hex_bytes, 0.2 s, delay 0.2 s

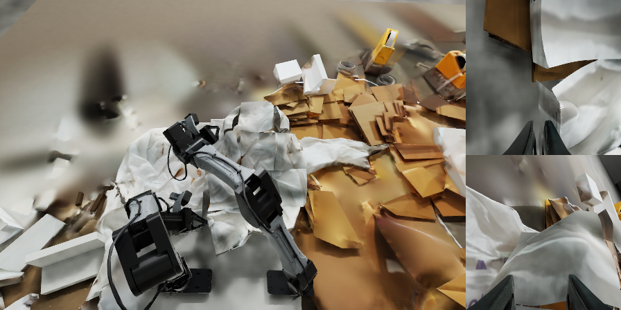R -58 715 578, 42 37 83, 66 -75 0, 38. L -82 812 261, 82 55 15, 56 -83 0, 9. Camera 916, 2 83 55, 100 -2 0

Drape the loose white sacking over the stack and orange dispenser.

81E88B6B18207F58449DA800800800800800800FFF
